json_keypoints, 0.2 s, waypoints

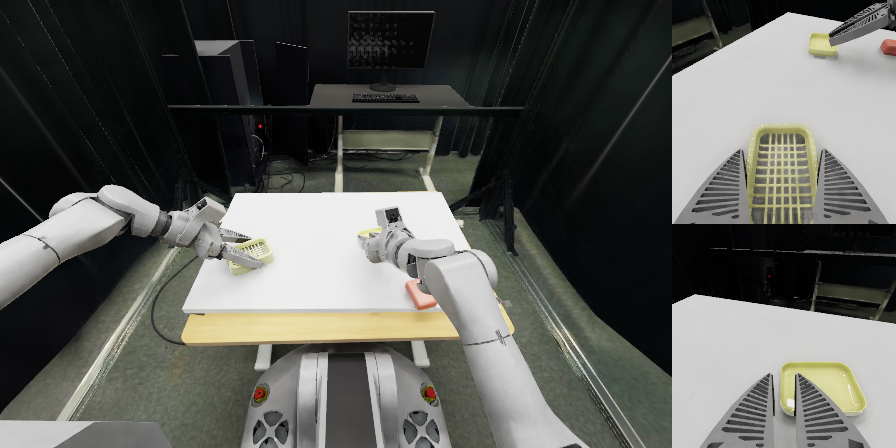R 453 -63 55, 78 24 -57, 29 -96 0, 28. L 422 263 28, 33 -60 -73, -87 -49 1, 99. Base. Camera -112 26 604, 75 0 -66, 0 -100 0
{"right": {"points": [358.5, -91.7, 123.7, 445.6, -40.0, 55.1, 459.7, -85.5, 55.2]}, "left": {"points": [382.6, 335.0, 115.4, 370.9, 233.9, 28.4, 474.1, 292.3, 27.5]}, "base": [0.0, 0.0, 0.000]}

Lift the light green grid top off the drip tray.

{"right": {"points": [357.7, -90.2, 123.0, 444.8, -38.6, 54.4, 458.8, -83.7, 54.4]}, "left": {"points": [382.8, 334.4, 115.0, 373.6, 234.8, 27.8, 472.0, 290.4, 27.2]}, "base": [0.0, -0.1, 0.000]}
